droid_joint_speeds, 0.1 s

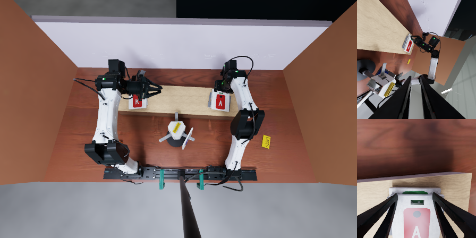R joints 1 130 119 -63 2 7, 512 -251 113, 28 -4 -96, -11 -99 0, 69. L joints 6 101 106 -73 64 -36, 373 122 335, 22 -89 -41, 30 -33 89, 16. Camera 23 32 896, 34 -1 -94, 1 -100 1

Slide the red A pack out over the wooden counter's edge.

[-0.01, 0.04, 0.06, -0.02, 0.00, -0.01, 0.29, 0.00, 0.00, 0.00, 0.00, 0.00, 0.00, 0.84]
